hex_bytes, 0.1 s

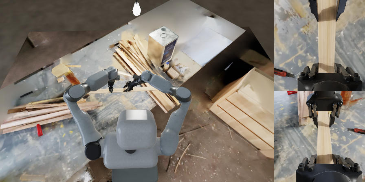R -133 1152 635, -69 72 -5, -6 0 100, 43. L -254 1154 628, -14 99 0, 6 0 -100, 43. Camera 1325, 0 88 47, 100 1 0

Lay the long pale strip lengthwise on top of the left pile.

7FF7FC8038138007EF38D800800800800800800FFF
